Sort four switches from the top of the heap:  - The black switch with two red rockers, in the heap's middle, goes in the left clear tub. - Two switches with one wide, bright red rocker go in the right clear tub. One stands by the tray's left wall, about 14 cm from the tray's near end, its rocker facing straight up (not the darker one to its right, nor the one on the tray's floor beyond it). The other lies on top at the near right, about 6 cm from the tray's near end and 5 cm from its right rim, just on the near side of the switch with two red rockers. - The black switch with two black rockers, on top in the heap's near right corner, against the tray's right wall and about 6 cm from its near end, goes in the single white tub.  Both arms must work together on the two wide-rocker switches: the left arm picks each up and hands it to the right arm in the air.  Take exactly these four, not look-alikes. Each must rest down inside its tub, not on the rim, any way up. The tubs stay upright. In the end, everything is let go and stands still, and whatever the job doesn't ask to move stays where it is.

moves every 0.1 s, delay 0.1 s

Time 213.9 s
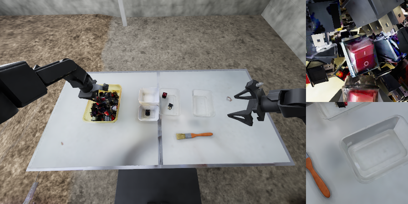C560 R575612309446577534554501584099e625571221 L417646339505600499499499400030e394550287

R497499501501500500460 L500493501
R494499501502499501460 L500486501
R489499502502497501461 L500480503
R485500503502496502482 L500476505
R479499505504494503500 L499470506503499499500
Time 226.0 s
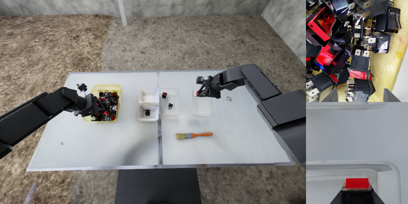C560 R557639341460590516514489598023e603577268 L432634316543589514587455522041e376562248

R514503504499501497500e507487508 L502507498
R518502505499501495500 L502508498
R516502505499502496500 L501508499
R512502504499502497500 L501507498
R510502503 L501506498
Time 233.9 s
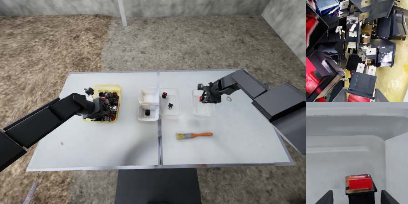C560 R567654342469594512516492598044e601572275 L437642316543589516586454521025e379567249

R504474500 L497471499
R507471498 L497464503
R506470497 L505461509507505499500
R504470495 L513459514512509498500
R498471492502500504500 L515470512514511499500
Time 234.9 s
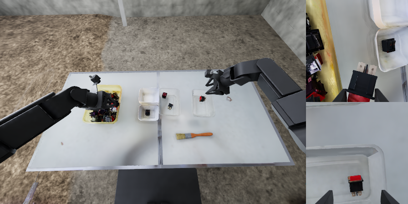C560 R562629340457588518518489598044e609573266 L450623318553581527585451482025e377563249

R481494482503499510500 L519499503512511498500
R482491485503499510500 L517500505512511499500
R483490485504499509500 L517500505512512499500
R483491485504499509500 L517500505512512499500
R481492483503499510500 L517497509513511499500
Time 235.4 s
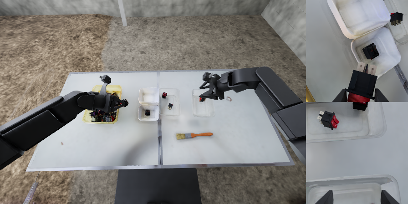C560 R551626335443579522519487597044e610577259 L461623319562572531575456451025e379566250

R482492484503499510500 L517496509513511499500
R480490484504499510500 L517497508513512499500
R480491484504499509500 L517497508513512499500
R477491483504499511500 L516498509513511499500
R478492484504499510500 L517497509513511499500
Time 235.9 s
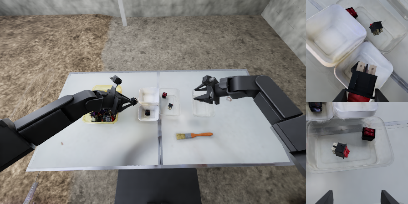C560 R543622329430566526522485596044e609581252 L471621320572562532559470425025e383569255

R479492483503498510500 L517497509513511499500
R479491484503499510500 L517497509513511499500
R479491485504500509500 L517497509513512499500
R478492483504499510500 L518497509513512499500
R477491483503498510500 L518497510513511499500e513506514
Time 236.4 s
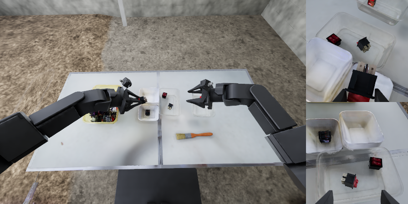C560 R533619324420551530524483596044e606586246 L482620321580552528539489409025e388571261

R478492485503499510500 L518497509513511499500e513505514
R474493488504499509500 L518496510512511498500
R473497489502499508500 L515493512512510499500
R479497491501499506500 L508496510508506499500
R484502494 L509498506507506499500
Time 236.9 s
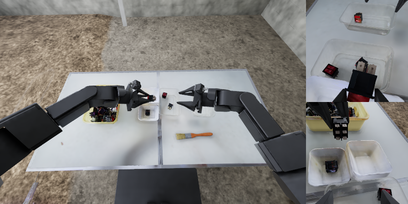C560 R521616321413537531526482595044e601591243 L492619323587544521519509402025e394573268

R487505496 L508500506508507500500
R484504496 L511496507507507499500
R488503497500499501500 L507496507505504500500
R492502498 L504497506505503500500
R494504499 L504498505506504500500
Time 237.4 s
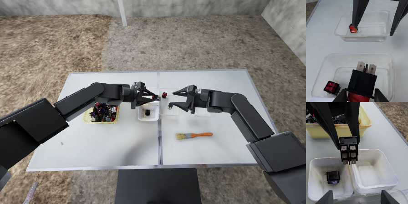C560 R515616321412535531526481595044e597593244 L496619324590541516508520402025e397573272

R493504500 L506497506505504500500
R493504501 L507496507505504500500
R496502501 L503497506503502500500
R497501502 L502498505502501500500
R496502502 L501498505503502500500
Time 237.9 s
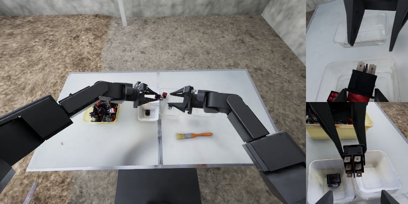C560 R512618321412535531526481595044e595594244 L500619324591540513502527404025e400572275

R496501501 L501498505503501500500
R498500500 L500496506
L499497504
L499497504
L499497504
L499497504
L499497504
L499498503
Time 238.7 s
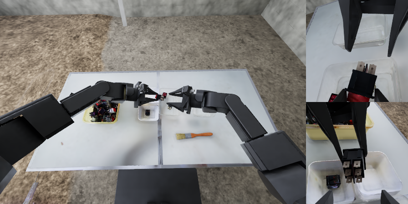C560 R511618322412535531526481595044e594595245 L500619324591539512500529404025e400572275

L499498503
L499500501
L499500501
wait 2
R496501501503501501500
R493502502507502501500
R488504500507502501500
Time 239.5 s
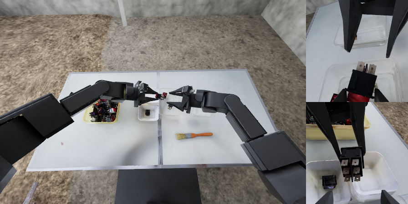C560 R512618324412534534527477593044e594595245 L500618325591539512500529404025e400572276

R483504497505501502500
R483507494503500502500
R488506494
R492505495
R492505497
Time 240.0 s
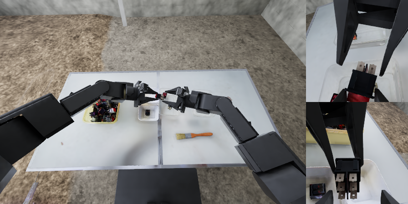C560 R507619325413530538529469591044e591596245 L500618325591539512500529404025e400572276

R490506498
R490506499499501501500
R492505500
R495504498
R497504498
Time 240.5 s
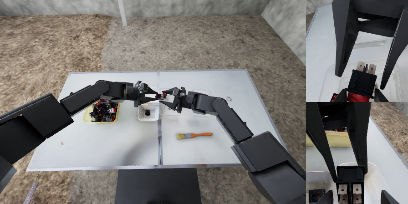C560 R503620326413529539530470590044e588597245 L500618325591539512500529404025e400572276

R498504498
R498504498
R498503497
R498503497
R499501499
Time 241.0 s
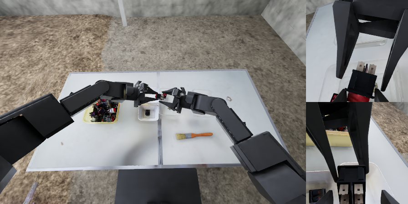C560 R503620326413529539530470590044e588597245 L500618325591539512500529404025e400572276

R499502499
R500502499
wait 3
R500501499500500500495
R500501499500500500495
R500501499500499500494
R500501499500499500494
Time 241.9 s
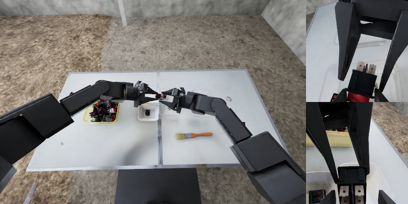C560 R503620326413529539531470590039e588598245 L500618325591539512500529404025e400572276

R501501500500500499494
R501499500500500500494
R501498500500500500494
R501499501500500500494
R501498501501500500494
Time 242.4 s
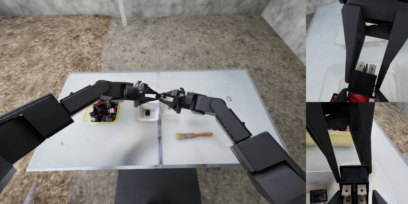C560 R503621325413529539530470591026e588598245 L500618325591539512500529404025e400572276

R501498501500500500494
R500498501500500500494
R500498501501500500495
R500498501501500500495
R500499501500500500507
